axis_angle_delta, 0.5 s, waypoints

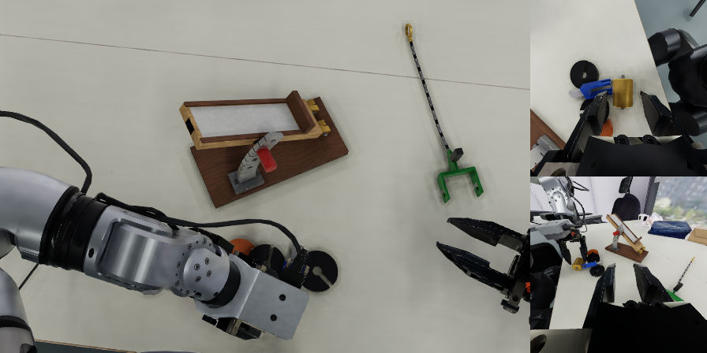R 230 -194 112, 38 91 -17, 92 -39 0, 24. L 146 -14 27, -7 -47 -88, -95 31 -9, 45. Camera 59 -22 681, 35 4 -94, 12 -99 0

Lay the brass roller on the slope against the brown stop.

right position: 0.0 0.0 0.0; gripper: 2.5
left position: 0.2 -0.2 -0.7; rotation: -0.01 -0.97 0.24 0.5; gripper: 2.0
